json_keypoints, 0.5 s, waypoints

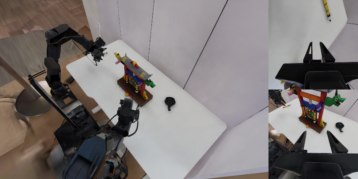R 260 -177 213, 73 56 -39, 61 -80 -1, 69. L 400 362 94, 44 24 -86, 76 42 50, 27. Camera 30 -471 900, 37 43 -82, 76 -65 0
{"right": {"points": [172.6, -244.5, 260.4, 233.0, -141.9, 213.4, 287.1, -212.9, 212.7]}, "left": {"points": [346.6, 333.5, 197.6, 417.6, 371.9, 105.7, 381.8, 352.3, 82.0]}}

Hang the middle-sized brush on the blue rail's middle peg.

{"right": {"points": [173.3, -246.4, 262.1, 233.8, -143.7, 215.1, 288.0, -215.0, 214.6]}, "left": {"points": [384.2, 456.5, 186.9, 434.2, 477.4, 77.2, 408.9, 437.5, 68.5]}}
